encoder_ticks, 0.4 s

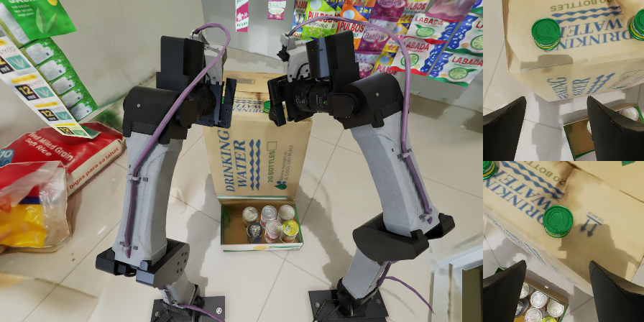R joints 26 102 142 -72 1 0, 374 -52 426, 78 36 -52, 42 -91 0, 66. L joints -18 97 140 -75 0 1, 362 115 436, 81 -26 -52, -31 -95 -1, 63. Camera -81 65 797, 63 -1 -78, -5 -100 -2
2344,3211,3669,1233,2062,2053,66,1848,3151,3641,1200,2047,2059,63

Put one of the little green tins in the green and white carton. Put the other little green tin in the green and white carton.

2343,3233,3701,1241,2051,2045,66,1858,3215,3696,1215,2046,2060,64
